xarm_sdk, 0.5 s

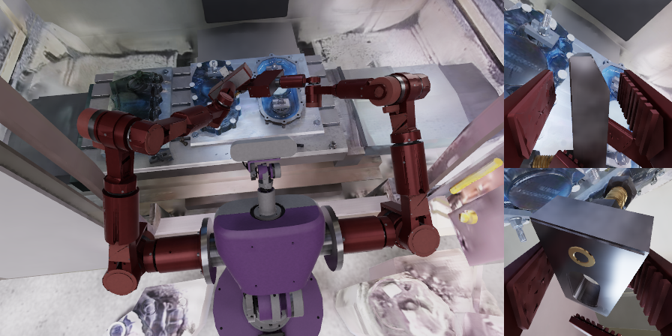R 650 32 236, 37 86 -36, -80 49 35, 44. L 669 57 270, 84 -10 -53, 22 -84 50, 42. Camera -166 48 1099, 45 -3 -89, -10 -99 -2
right.set_servo_cartesian([650.2, 31.6, 235.7, 135.3, 60.0, -161.9])
right.set_gripper_position(410)
left.set_servo_cartesian([668.9, 57.4, 270.1, 136.7, -43.4, 47.5])
left.set_gripper_position(385)

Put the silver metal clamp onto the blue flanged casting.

right.set_servo_cartesian([650.1, 34.8, 239.8, 134.9, 60.5, -162.0])
right.set_gripper_position(0)
left.set_servo_cartesian([595.8, 65.8, 322.6, 136.2, -43.1, 48.3])
left.set_gripper_position(375)
